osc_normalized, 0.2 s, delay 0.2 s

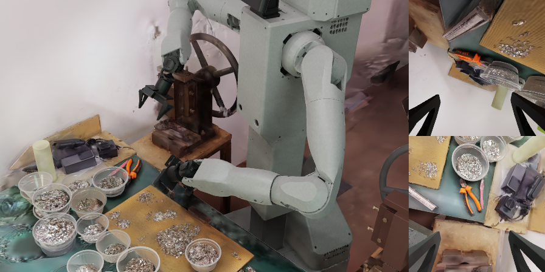R 437 -240 268, 54 4 -84, 50 -82 28, 87. L 482 -29 120, 24 -79 -56, 78 50 -37, 89. Camera 975 1365 1317, -36 -74 -57, -90 43 0

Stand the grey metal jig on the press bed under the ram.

[0.000, 0.000, 0.000, 0.000, 0.000, 0.000, -0.95, -0.101, 0.027, -0.078, 0.245, -0.129, -0.318, -0.98]
